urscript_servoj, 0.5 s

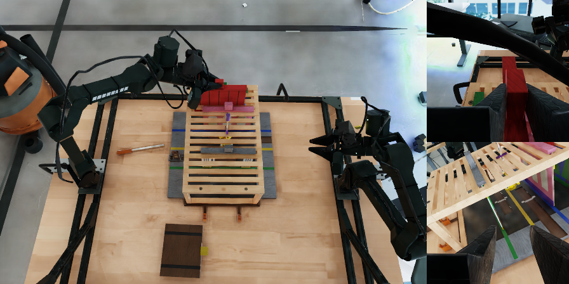R joints -75 19 29 -56 -57 -21, 72 -291 214, 18 91 -37, 90 -30 -31, 30. L joints 41 99 78 -2 37 14, 243 8 294, 1 -95 -31, -100 -2 1, 14. Camera -297 12 1047, 41 1 -91, 2 -100 0
servoj([-1.3020, 0.3272, 0.5007, -0.9837, -1.0031, -0.3631]) # right
rq_move(159) # right
servoj([0.7237, 1.7357, 1.3694, -0.0325, 0.6449, 0.2398]) # left
rq_move(211) # left

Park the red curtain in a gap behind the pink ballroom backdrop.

servoj([0.7259, 1.7603, 1.2825, 0.0710, 0.6493, 0.2415]) # left
rq_move(255) # left
